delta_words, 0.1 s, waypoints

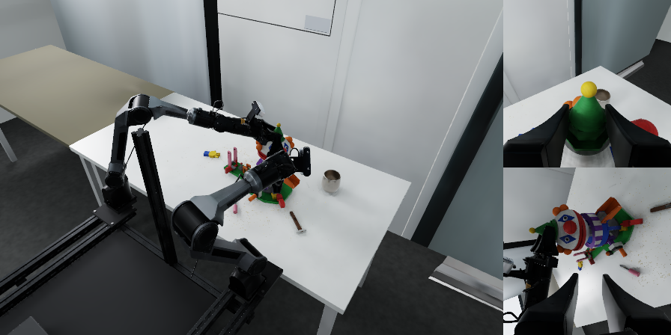R 76 651 808, 0 63 77, 0 77 -63, 25. L 94 684 1033, 92 34 21, 24 -4 -97, 40. Camera 948, 0 63 77, 100 -1 0

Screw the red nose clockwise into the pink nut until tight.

R right 0 tipaway 0 L right 4 down 1 away 2 tipright 1 open 11
